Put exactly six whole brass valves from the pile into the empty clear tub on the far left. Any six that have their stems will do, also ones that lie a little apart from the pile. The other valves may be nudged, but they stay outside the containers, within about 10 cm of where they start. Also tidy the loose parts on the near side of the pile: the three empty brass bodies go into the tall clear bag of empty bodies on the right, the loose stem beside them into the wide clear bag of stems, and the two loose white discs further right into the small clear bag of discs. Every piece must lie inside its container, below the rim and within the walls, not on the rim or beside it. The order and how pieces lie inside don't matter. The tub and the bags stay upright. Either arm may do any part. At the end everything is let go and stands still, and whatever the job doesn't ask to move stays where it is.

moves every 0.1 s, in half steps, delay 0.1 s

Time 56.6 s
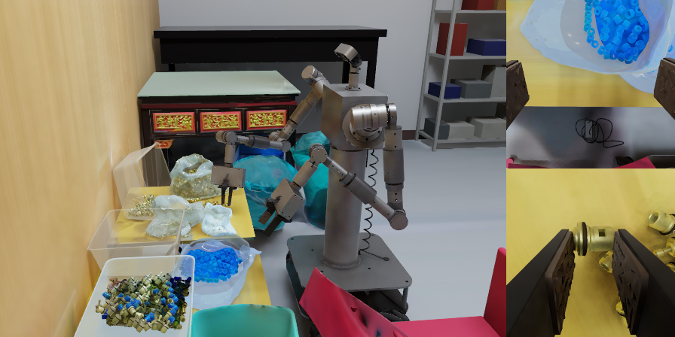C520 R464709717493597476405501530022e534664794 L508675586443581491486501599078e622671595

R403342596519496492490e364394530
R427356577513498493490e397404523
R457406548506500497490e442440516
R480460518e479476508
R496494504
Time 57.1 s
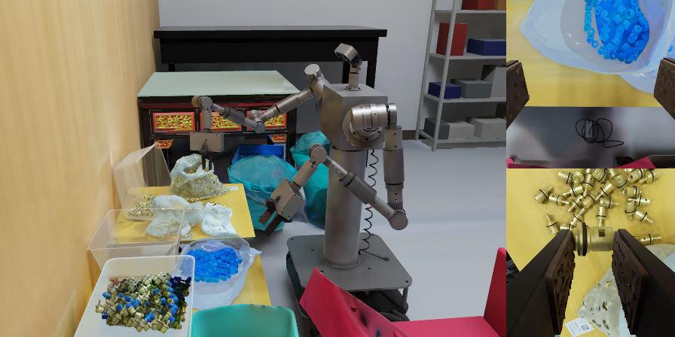C520 R445677736499599488404502528022e505642801 L508675586443581491486501599078e622671595

hold
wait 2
R478498556504500496490e487486527
R435486678514502485490e461452582
R415464765515508475490e451420621
R440456719508510481490e465430603
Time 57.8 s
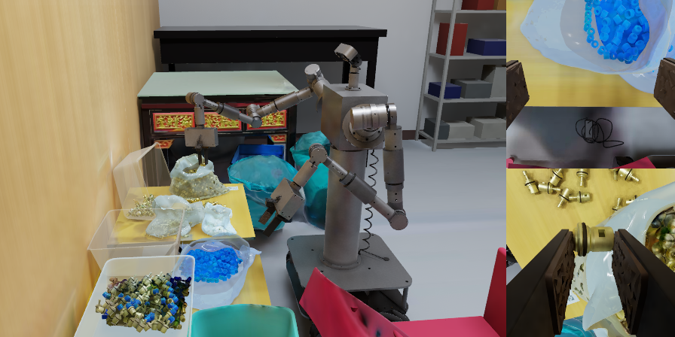C520 R437676761507600494404509528022e501637810 L508675586443581491486501599078e622671595

R475474600503506494490e489468547
R496494518
hold
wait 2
R498552498e510520497
R498648498e533556491
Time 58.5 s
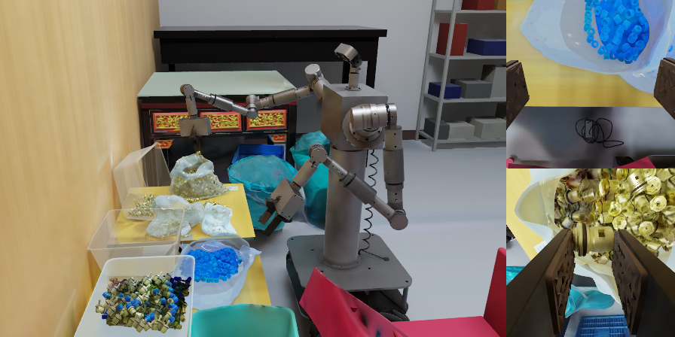C520 R431673781512599496406513532022e498630821 L508675586443581491486501599078e622671595

R504666502e539562490
R508584503e521530494
R504516500
hold
hold
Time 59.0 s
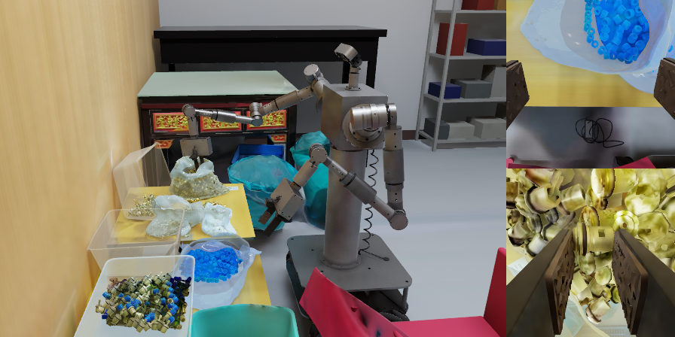C520 R432697782513599497406514532021e503639820 L508675586443581491486501599078e622671595

hold
hold
R500500500500500500514
R500500500500500500510
hold
hold
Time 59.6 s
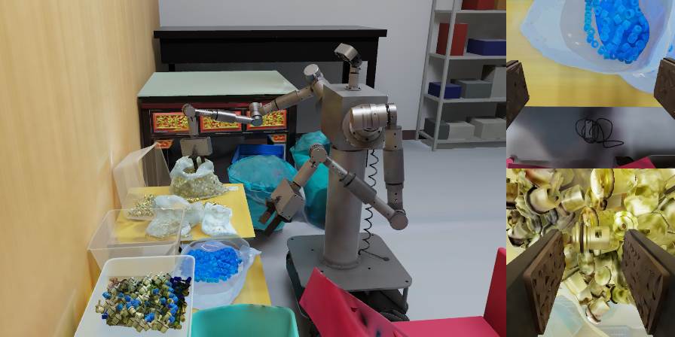C520 R432697782513599497406514532033e503638820 L508675586443581491486501599078e622671595

hold
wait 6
R497450508e489482509
R499342528e469442531
R509270545e457414546
R516314540e468428539
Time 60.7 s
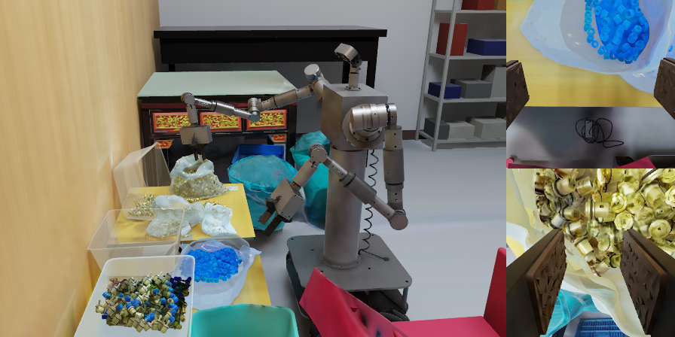C520 R433675786514599496406514531032e500632823 L508675586443581491486501599078e622671595

R508418519e488466519
R500486504
hold
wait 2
L491500513502502500500e492502499
L464502551506512503500e472506495
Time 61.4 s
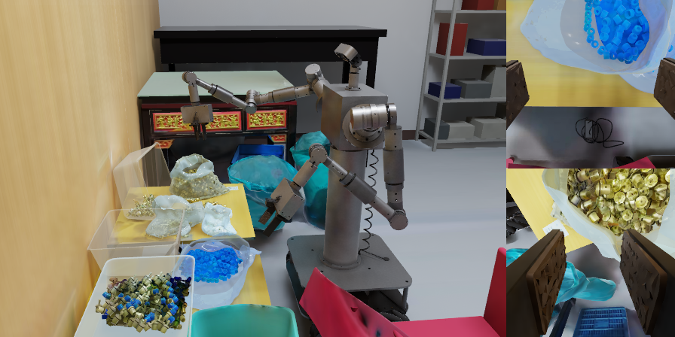C520 R434657789513599496406513531032e496623828 L508675586442581491486501599078e620671595

L434504606512524505500e449510492
L415502660517534508500e422512492
L406496703519544508500e398512493
L414492740519550506500e374508495
L433488768518554504500e355498499
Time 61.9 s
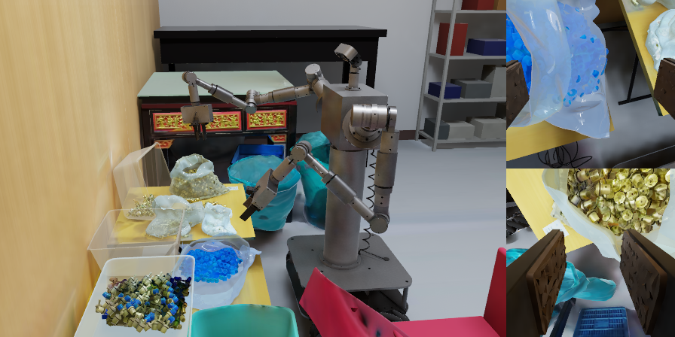C520 R434657789513599496406513531032e496623828 L488676626440578520516486598078e602673594

L460488779512558499500e341484505
L489496774506558497500e332468514
L511506753500554496500e335452521
L529524722495548493500e338434527
L525538678487538491500e342416533
